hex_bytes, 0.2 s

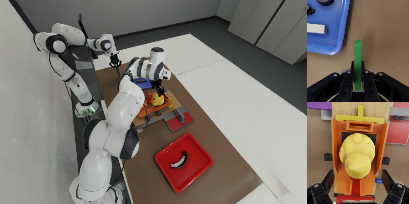R 23 701 628, 0 100 0, 51 0 -86, 88. L -376 841 1077, 10 97 -22, -90 -1 -44, 13. Camera 951, 0 79 61, 100 0 0

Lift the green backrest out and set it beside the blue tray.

7FF8058018008008000007EF80384C800800800FFF
